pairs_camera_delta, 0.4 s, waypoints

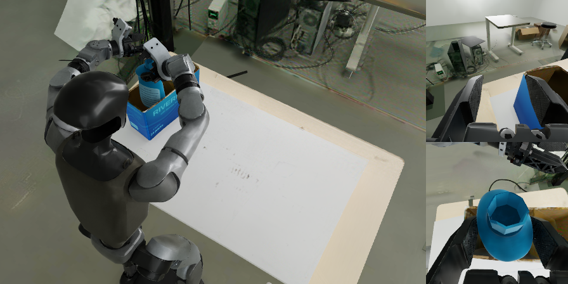R -190 -210 1168, -62 -5 78, 65 -60 47, 56. L -216 -334 1274, 81 -32 50, 56 68 -47, 51. Camera 1083, 0 -57 -82

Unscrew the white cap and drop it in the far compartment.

R: position x=-4 y=+28 z=+42 rotation rx=+0.8 ry=-1.5 rz=-1.5 grip=-37 | L: position x=+0 y=+0 z=+0 rotation rx=+0.0 ry=+0.0 rz=+0.0
